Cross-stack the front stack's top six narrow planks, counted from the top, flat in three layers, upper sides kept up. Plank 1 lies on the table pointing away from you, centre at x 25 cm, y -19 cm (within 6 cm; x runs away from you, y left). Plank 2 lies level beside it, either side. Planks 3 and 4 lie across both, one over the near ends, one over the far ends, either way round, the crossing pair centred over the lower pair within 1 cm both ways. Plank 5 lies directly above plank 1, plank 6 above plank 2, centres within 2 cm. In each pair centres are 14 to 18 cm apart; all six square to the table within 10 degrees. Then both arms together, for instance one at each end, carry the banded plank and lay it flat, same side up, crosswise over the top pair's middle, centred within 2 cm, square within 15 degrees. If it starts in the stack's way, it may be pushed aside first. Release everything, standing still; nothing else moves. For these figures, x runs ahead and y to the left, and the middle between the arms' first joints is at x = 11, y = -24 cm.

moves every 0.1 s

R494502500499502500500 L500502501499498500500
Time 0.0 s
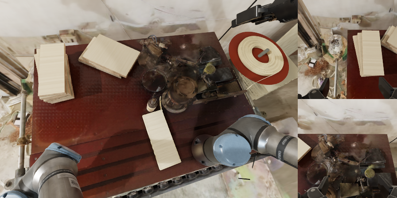C569 R580576349488587548597500525088 L375580296487588546597502525087

R489503500499503501500 L500504503498497500500
R485505500498504501500 L500506504498496500500
R481506500498505501500 L500508505497495499500
R479507500497505501500 L500509506497494499500
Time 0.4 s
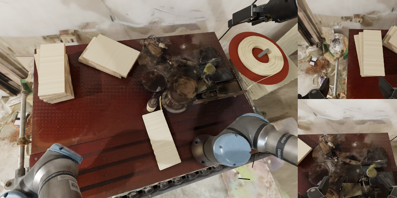C569 R577577349488587548598501522088 L375581297486589544596502528087

R478507500497506502500 L500509506496494499500
R477507500497506502500 L500509507496494499500
R476507500497506502500 L500509507496493499500
R476506500498506502500 L500509507496493499500
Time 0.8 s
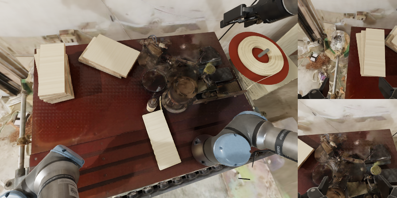C569 R572579349489588546599503517088 L375583298484590540595502533087

R476507500498506501500 L500508507497493499500
R476507500498507501500 L500508507497493499500
R476507500497507501500 L500508507497494499500
R476507500497507502500 L500508506496494499500
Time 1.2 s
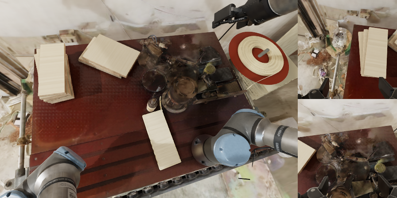C569 R567581349491589545599504512088 L375585300483591537593502537087

R476507500497507502500 L500508506496494500500
R475507500497506502500 L500508506496493500500
R475507500497506502500 L500508507496493500500
R475507500497506502500 L500508507496493499500
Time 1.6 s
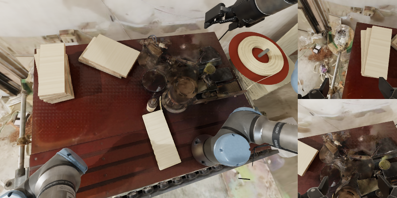C569 R561582349492590543600506506088 L375587301482593533591503542087

R479506500498505501500 L500506506497494499500
R480506500498505501500 L500506506497494499500
R480506500498506501500 L500507506497494500500
R478506500498506501500 L500507506497494500500
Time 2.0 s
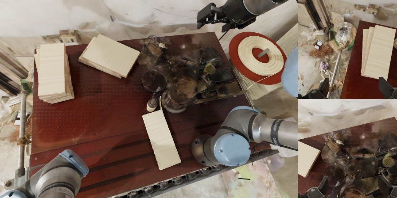C569 R556584349493591542600507502088 L375589302481594530588503547087

R477507500498506502500 L500508507497494500500
R476507500498506502500 L500508507497494499500
R476507500497506502500 L500508507497494499500
R476507500497506502500 L500508507497494499500
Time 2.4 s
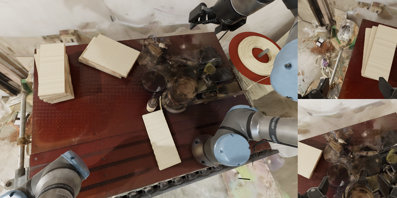C569 R550586349493591540600509496088 L375591304480595526585504552087

R479506500498506502500 L500506506497495499500
R479506500498506501500 L500506506497494500500
R479507500498506501500 L500506506497494500500
R478507500498506501500 L500507506496494500500
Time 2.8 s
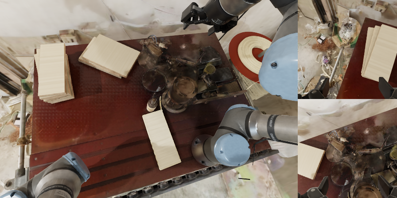C569 R545588348494592539599510491088 L375593305479595522583505556087

R477507500497506502500 L500508506496494499500
R476507500497506502500 L500508506496494499500
R476508500497506502500 L500508506496493499500
R476508500497506502500 L500508506496493499500
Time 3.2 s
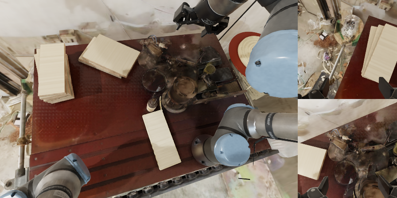C569 R540590348495593537598511485088 L375595307479596518580507560087

R479507500498505502500 L500507506497494499500
R479506500498505502500 L501507506497494499460
R478506500498506502500 L501507506497494499460
R477507500498506502500 L501507506497494500460
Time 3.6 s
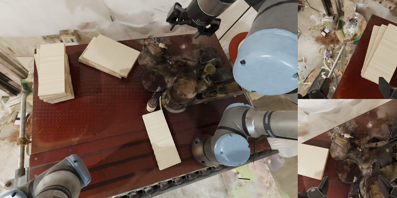C569 R535591348495593535597512481088 L375597308478597514576508564079

R476507500497506502500 L500508506497494500490
R476508500497506502500 L500508506496494500460
R476508500497506502500 L500508507496494499460
R475508500497506502500 L500508507496494499460
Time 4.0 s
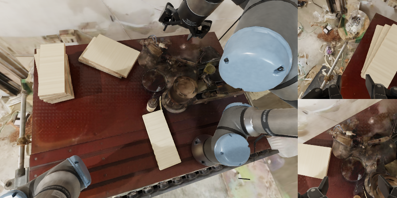C569 R529593348496594533596513476088 L375599309478597510573509568039

R478506500498506501500 L500507506497494499460
R478506500498506501500 L500507506497494499467
R478507500498506501500 L501507506497494499483
R478507500498506502500 L501507506497494499492
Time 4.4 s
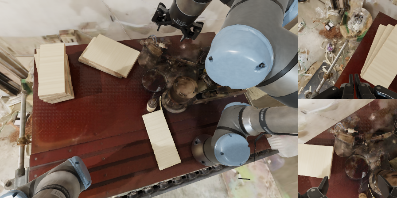C569 R524595348497595532595513470088 L376601311479597507570511571003

R477508500497506502500 L501508506496494499493
R476508500497506502500 L500508506496494500500
R476508500497506502500 L500508506496494500500
R475508500497506502500 L500508506496494500500
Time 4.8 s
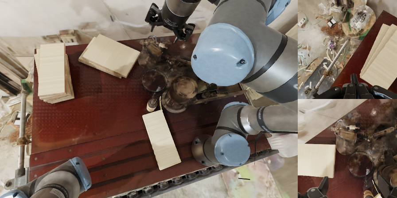C569 R519597348497596529593514465088 L376603312479598502566513574000

R478507500498505502500 L500507506497494499500
R478507500498505502500 L500507506497494499500
R478508500498505502500 L501507506497494499500
R477508500498506502500 L501508506497494499500
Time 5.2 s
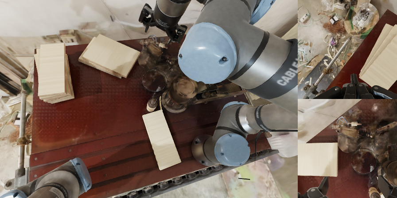C569 R514599348497596528591514461088 L376604313479598499562514577000

R476508500498506502500 L501508506497494499500
R476508500498506502500 L500508507496494499500
R476508500497506502500 L500508507496494499500
R476509500497506502500 L500508507496494500500
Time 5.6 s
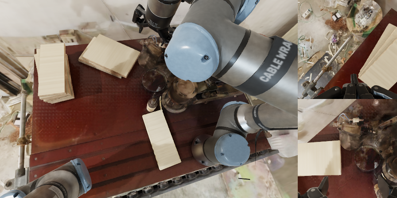C569 R509601348497596526589515456088 L376606315480598495558516580000

R478508500497506501500 L500507506497494500500
R478508500498506501500 L501507506497494500500
R478508500498506501500 L501507506497494499500
R477508499498506502500 L501508506497494499500
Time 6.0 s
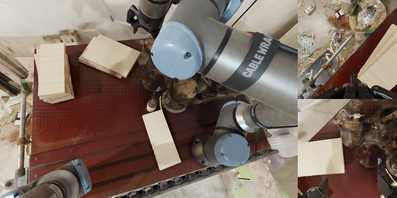C569 R504603348497597524587515452088 L376608316481598492555518582000

R476509499498506502500 L501508506496494499500
R475509500497506502500 L500508506496494499500
R475509500497506502500 L500508506496494499500
R475509500497506502500 L500508507496493499500
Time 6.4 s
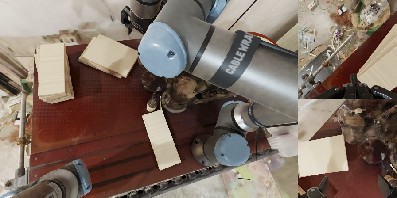C569 R498606348497597522584515447088 L376610317482598487550520584000

R478508500498505502500 L500507506497494500500
R478508500498505502500 L501507506497494500500
R478508500498506502500 L501507506497494500500
R477509500498506502500 L501508506497494499500
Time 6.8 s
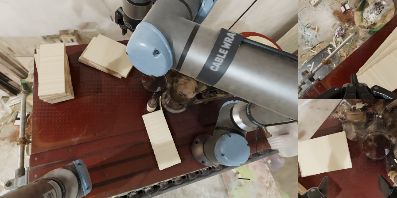C569 R493608348496598521581515443088 L376612319483597484546522586000

R476509500497506502500 L501508506496494499500
R476509499497506502500 L500508507496494499500
R476509499497506502500 L501508507496494499500
R476509499497506502500 L500508507496494499500
